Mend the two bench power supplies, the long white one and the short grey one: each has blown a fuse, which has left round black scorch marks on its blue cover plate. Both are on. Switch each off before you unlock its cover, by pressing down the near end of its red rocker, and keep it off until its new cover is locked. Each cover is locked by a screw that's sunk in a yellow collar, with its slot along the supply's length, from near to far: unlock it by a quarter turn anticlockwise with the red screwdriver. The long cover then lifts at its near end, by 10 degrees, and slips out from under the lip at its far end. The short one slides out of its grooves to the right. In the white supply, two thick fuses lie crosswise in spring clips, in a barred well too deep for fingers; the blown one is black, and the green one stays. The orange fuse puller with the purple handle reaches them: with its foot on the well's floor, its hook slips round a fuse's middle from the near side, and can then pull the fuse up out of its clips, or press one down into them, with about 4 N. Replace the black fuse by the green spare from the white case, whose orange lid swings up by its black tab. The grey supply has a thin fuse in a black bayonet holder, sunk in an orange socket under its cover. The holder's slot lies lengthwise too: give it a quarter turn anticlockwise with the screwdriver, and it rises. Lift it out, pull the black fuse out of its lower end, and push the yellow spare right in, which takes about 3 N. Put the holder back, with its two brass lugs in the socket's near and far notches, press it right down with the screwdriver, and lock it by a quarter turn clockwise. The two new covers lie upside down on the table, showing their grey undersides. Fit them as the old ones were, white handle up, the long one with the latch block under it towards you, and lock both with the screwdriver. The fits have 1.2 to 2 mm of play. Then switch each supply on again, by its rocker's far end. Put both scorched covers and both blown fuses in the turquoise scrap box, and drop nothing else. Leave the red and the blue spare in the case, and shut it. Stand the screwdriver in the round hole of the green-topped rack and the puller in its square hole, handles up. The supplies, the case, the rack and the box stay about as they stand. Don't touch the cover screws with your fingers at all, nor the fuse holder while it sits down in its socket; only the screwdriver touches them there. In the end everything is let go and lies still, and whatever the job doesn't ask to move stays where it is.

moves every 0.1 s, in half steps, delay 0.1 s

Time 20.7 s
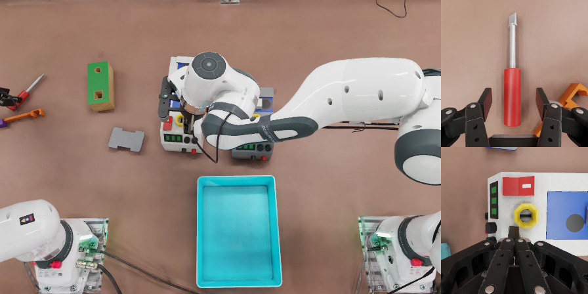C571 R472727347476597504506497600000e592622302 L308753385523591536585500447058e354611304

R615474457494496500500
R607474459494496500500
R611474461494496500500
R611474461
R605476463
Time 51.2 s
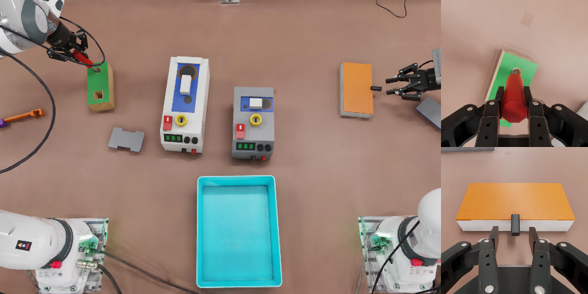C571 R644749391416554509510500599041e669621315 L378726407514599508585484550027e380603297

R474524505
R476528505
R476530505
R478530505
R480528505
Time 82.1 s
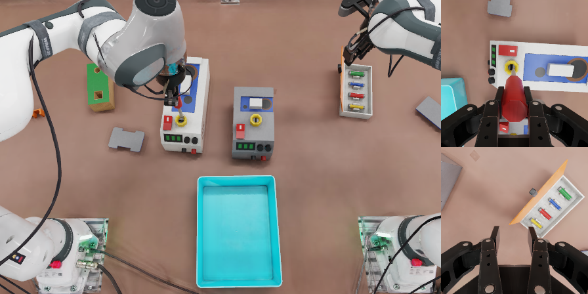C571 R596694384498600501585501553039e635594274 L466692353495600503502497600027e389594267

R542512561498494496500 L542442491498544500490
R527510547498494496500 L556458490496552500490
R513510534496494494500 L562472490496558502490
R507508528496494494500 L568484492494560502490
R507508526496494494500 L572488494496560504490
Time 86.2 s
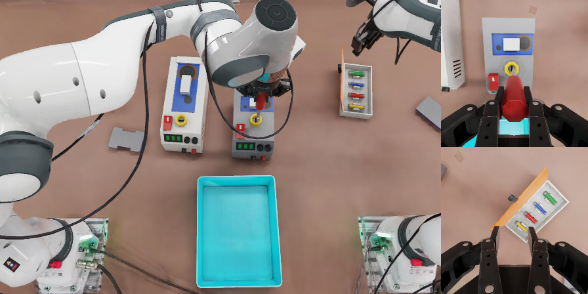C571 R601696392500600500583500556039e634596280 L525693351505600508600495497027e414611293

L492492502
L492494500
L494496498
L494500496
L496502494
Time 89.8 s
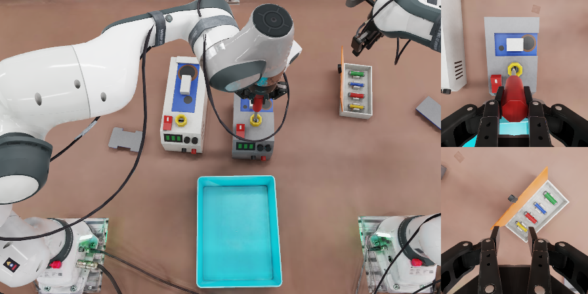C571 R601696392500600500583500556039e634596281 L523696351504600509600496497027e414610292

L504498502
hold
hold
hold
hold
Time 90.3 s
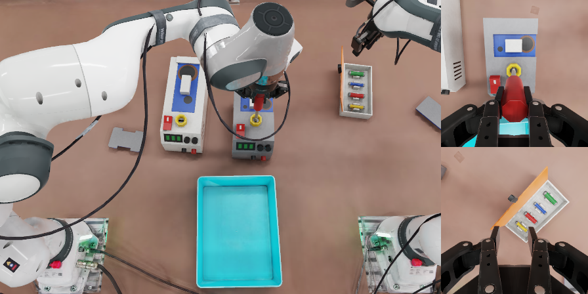C571 R601696392500600500583500556039e634596281 L524696352505600509600495497027e414611293

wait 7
L498506500
L498512500
L498518500
L498520500
L498520500
L500520500
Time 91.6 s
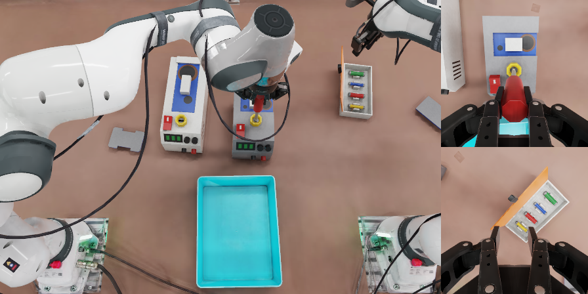C571 R601696392500600500583500556039e634596281 L524698352504600507600496497027e415611293

L500514500
L498514500
L498514500
L498514500
L498514500
L498514500
L500514500
L498514500
L498512500502486498490
L498508500502470498490
L498508500502460498490
L498508500502454498490
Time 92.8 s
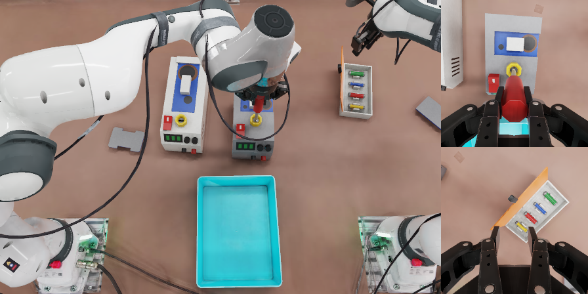C571 R601696392500600500583500556039e634596281 L524698352504600508600495509027e415611293

L498508502500452498490
L498508502500452498490
L498508502500452500490
L498508502498452500490
L498508502498450500490
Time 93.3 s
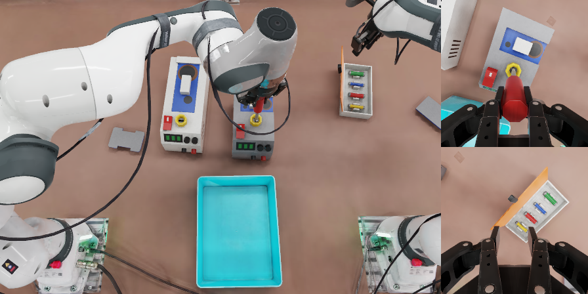C571 R601696392500600500583500556039e634596281 L524698351503600509593494536027e416611292

L498508504498450500490
L498508504496450500490
L498508506496450500490
L500508506494450498490
L500508506494450500490
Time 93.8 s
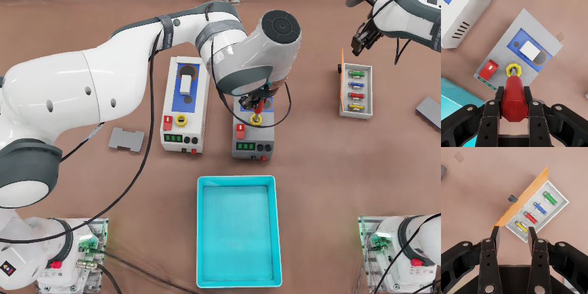C571 R601696392500600500583500556039e634596281 L524698351500599510575493566027e417612291

L500508506494450500490
L500508506494450500490
L500508506494450500490
L500508506494450500490
L500508506494450500490
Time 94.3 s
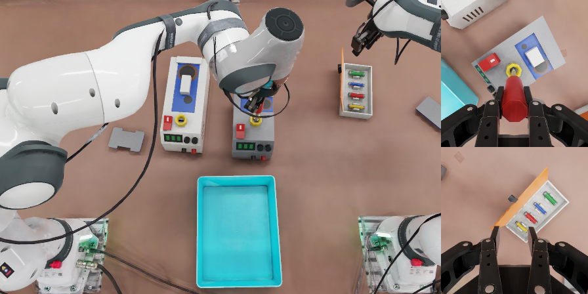C571 R601696392500600500583500556039e634596281 L524698351499600509550493586027e419613291

L500508506494450500490
L500508506494450500490
L500508506494450500490
L500508504494450500490
L500508504494448500490
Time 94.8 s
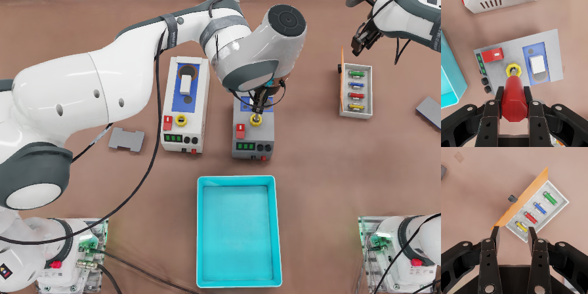C571 R601696392500600500583500556039e634596281 L524698351497600507520494598027e420614291

L500508504494448500490
L500508504494450500490
L500508504494464500490
L500508504496480500490
L500508504496490500490
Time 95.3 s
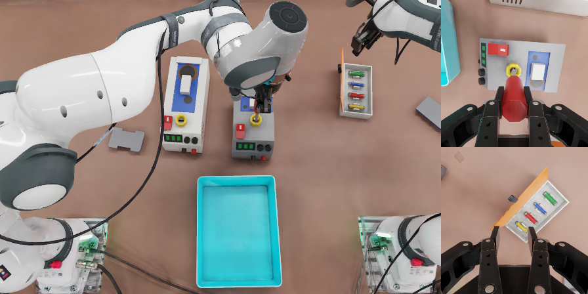C571 R601696392500600500583500556039e634596281 L524698351497600505495494600027e421614291

L500508504496496500490
L500508504
L500508504
L500508504
L500508502
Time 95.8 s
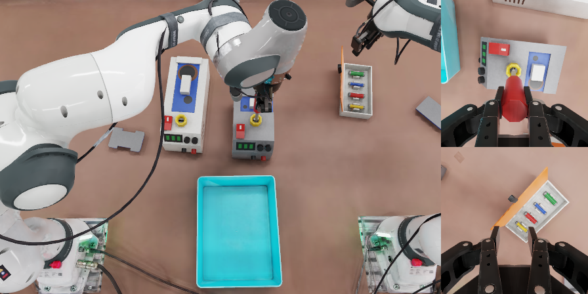C571 R601696392500600500583500556039e633596281 L524698351497600505492495600027e421614291

L500508502
R492502498500492500500 L500504502
R484504494500484500500 L500500502498502502490
R468508489500470500500 L500492504498504502490
R458512487500456500500 L500484504498508502490
R450514483500446500500 L500476504498510500490
R448516482500442500500 L498468502498514500490
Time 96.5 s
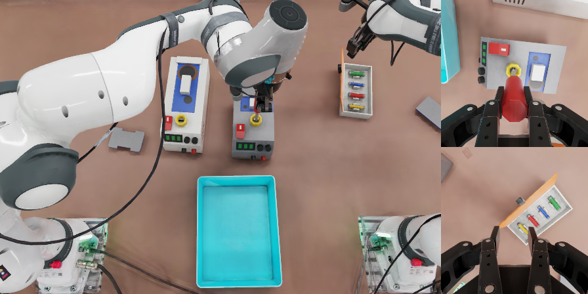C571 R595697390500600499573500568039e633596281 L524698351496600504493495600027e422615291

R446516482500440502505 L498450502498514500490e504496486
R448518484502440502505 L498436502498512500490e504494484
R448518486502442502506 L482420505500510500490
R446518486502442502500 L466410505498508498490
R452516487502446502500 L438420510498506498490
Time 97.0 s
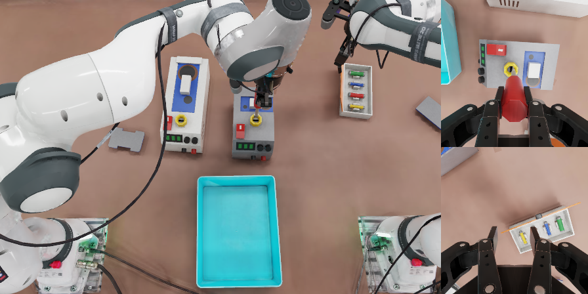C571 R585700386501600499546501589045e631596282 L523691353496600505497495600027e421614289

R456514489502452502500 L414434513496506498490
R462514491502456502500 L396448515496506498490
R464512493504458502500 L384458511496504500490
R464512493504458502500 L382464507
R464512493504458502500 L384464503498504498490
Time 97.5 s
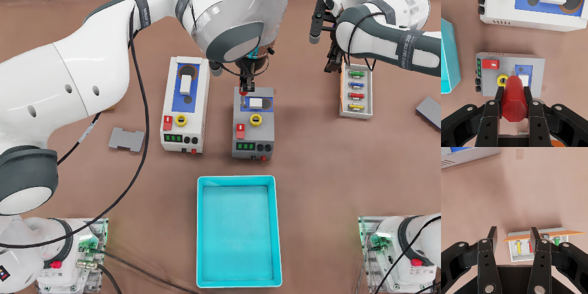C571 R577702384500600499521501598045e629597283 L509683359495600505497495600027e414608287

R466512491502456502500 L388466501498506496490
R466512491502456500500 L390466501498506494490
R466512493502458500500 L390466503498506494490
R464512495504458502505 L390468501498504494490
R464512497504458502505 L390468501498504494490
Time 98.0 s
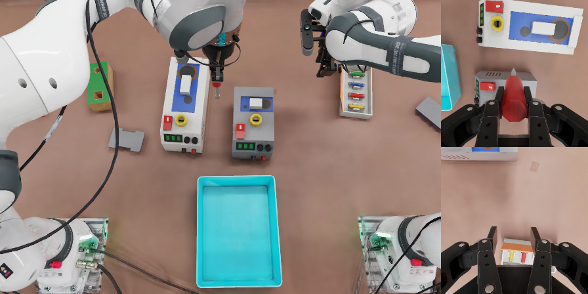C571 R570704381500600498498502600046e627597284 L490679363494600504497496600027e404601282

R464512497504458500505 L392468499500506494490
R464512495502458500500 L392470497500506494490
R464512497502458500500 L392470495500506492490
R464512497504456500500 L394470493500504492490
R466512497504456500500 L394470493500504492490
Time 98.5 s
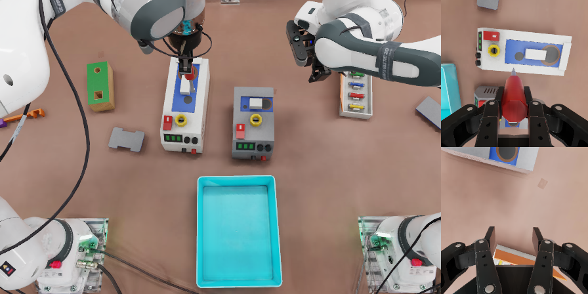C571 R564705379500600498477502597051e626598285 L474676366494600504498496600027e395597277

R466512497504456500500 L394470491500504492490
R466510497504458500500 L396470489500506492490
R460512497504452500500 L402472489500506492490
R454514495504446500500 L410474487500506492490
R448516492504442500500 L438480484500504494490
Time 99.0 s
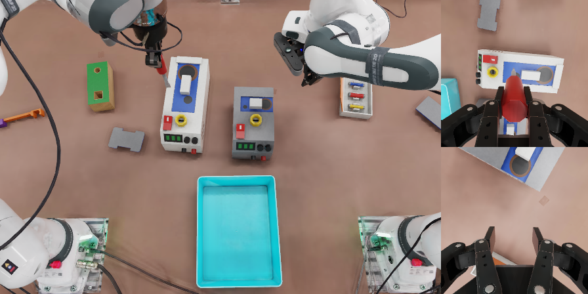C571 R556707376500600498451501587051e623599287 L454672368494600504498496600027e387594271

R446516492504440500500 L464486483500504494490
R446518492504440500500 L485490482500506494490
R446516492504440500500 L492490484500506494490
R446516492504440500505 L494490486500506494490
R446516492504440500505 L496488486500506494490
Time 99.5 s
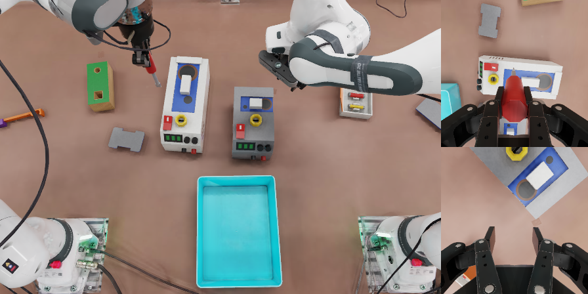C571 R545710372500600498425501566051e620601290 L450671368494600503498497600027e384593268

R444516494504440500506 L494490488502504494490
R444516494502440502500 L494492490
R444518494502440502500 L494496494
R444518494502440502500 L496498496
R444524492504440500500
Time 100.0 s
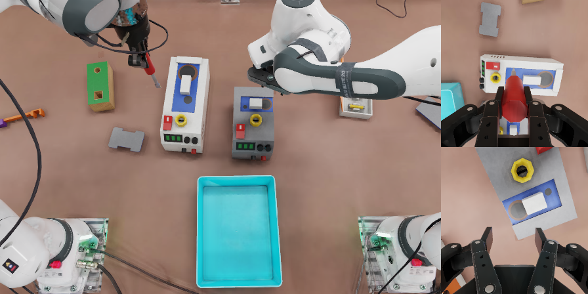C571 R536713370500600498408501539057e617603293 L449670366497600504499496600027e382593265

R442528490504438500500 L504502504
R452538495504450502500 L506502504
R464542499502462502500 L504502504
R478542503502472502500 L504502504
R484538506502478502500 L504502506
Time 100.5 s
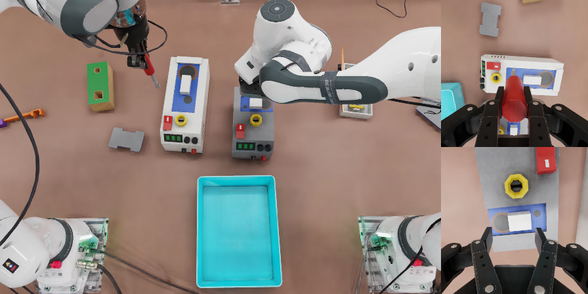C571 R528720367501600498401501511057e613606298 L449670366497600504500496600027e381593265

R488528506502482502500 L502502506
R490522506504486502500 L504502506
R492518504504488502500 L504502506
R494516504504490502500 L504502504
R496518504504490502500 L504500504
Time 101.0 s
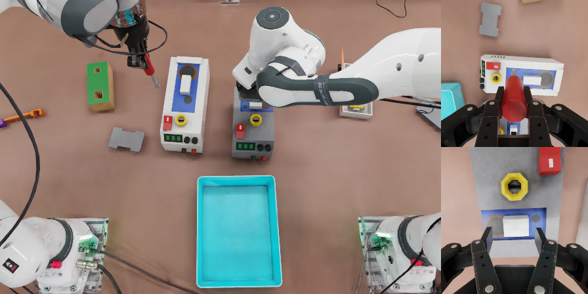C571 R526724367500600498400500507057e612608300 L449670366497600504500496600027e381593265

R498518504504490500500 L502498504
R498514502504492500500 L502496504
R500510502502492500500 L502496502
R498504502502492502500
R500502504504494502500
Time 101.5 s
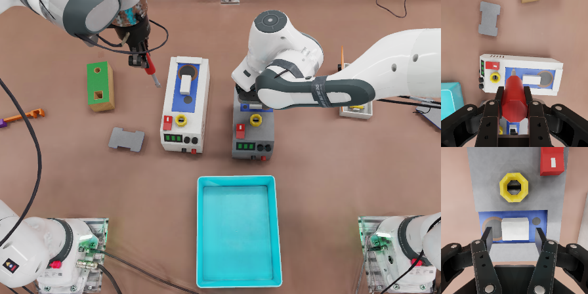C571 R526727367501600498400501506057e611609301 L449670366497600505500495600027e382593266

R498500504504494502500
R500500504504494502500
R502500502502494502500
hold
R504502498
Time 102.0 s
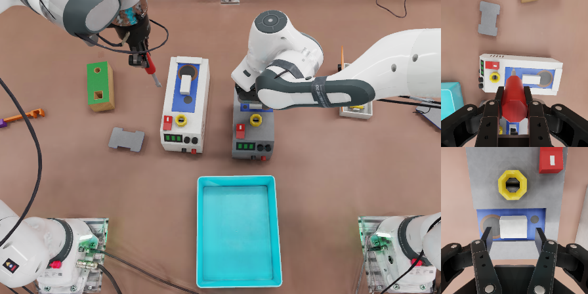C571 R525726368500600500400500504057e611609301 L450670367497600505500495600027e382593266

R504502496
R506502496
R504500498
R504498500
R504496500
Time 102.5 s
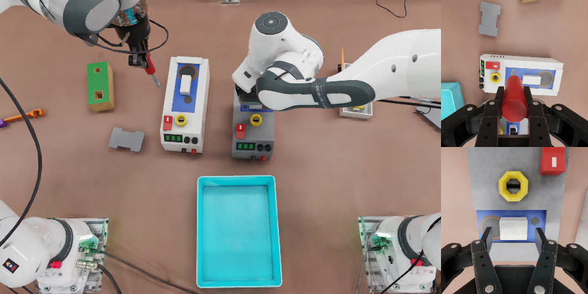C571 R526727367500600499400500503057e611609301 L449670366497600504500496600027e382593266

R502496500
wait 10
R502506500
R502514500
R502520500
R502526500
R500530502
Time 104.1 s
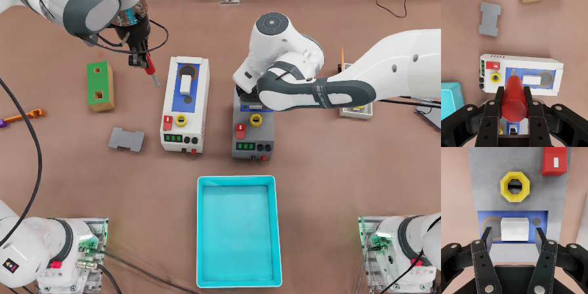C571 R526728367500600499400500503057e611609301 L449670366497600504499496600027e382593266

R498532504
R498532506
R496530508
R494528510
R492528510
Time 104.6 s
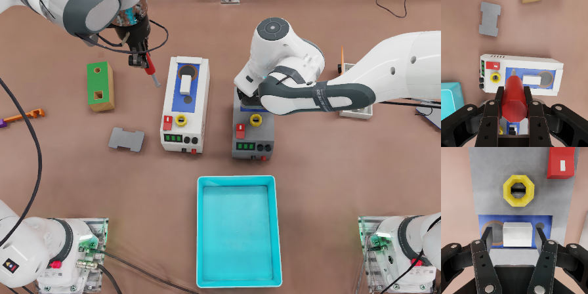C571 R527730366500600500400500502057e611609302 L449670366497600504499496600027e382593266

R492526512
R492526510
R500524510
R506522510
R520520509
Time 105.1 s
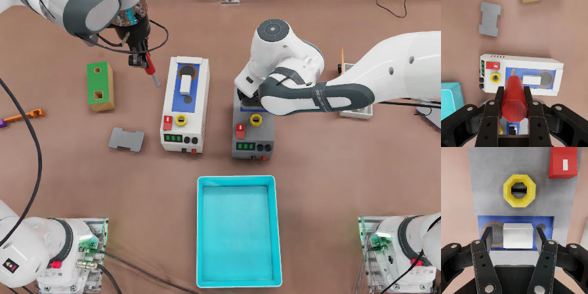C571 R527731366500600500400500502057e611609302 L449670366497600504499496600027e382593266

R532518509
R542514507
R548508503
R552502500
R552498498
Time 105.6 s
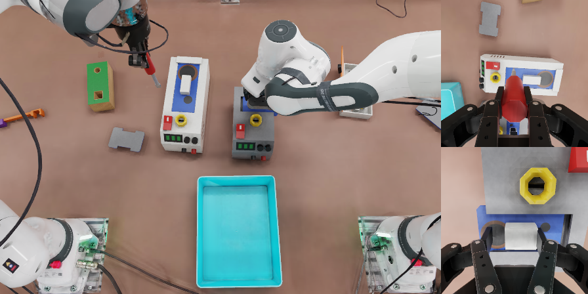C571 R534734368500600500400500503057e613608302 L449670366497600504499496600027e382593266

R552498496
R548498493
R536498493
R530498493
R522498493
